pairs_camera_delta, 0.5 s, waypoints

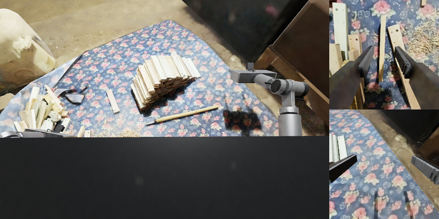R 392 -202 823, 0 -40 92, 100 0 0, 92. L -451 134 758, 4 16 99, 98 17 -6, 33. Base. Camera 842, 0 -40 -92

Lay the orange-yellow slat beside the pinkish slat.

R: position x=+0 y=+0 z=+0 | L: position x=-4 y=+8 z=+1 rotation rx=+0.6 ry=+0.7 rz=+0.8 grip=-1 | base forward=+0 left=+0 turn_left=+0.0
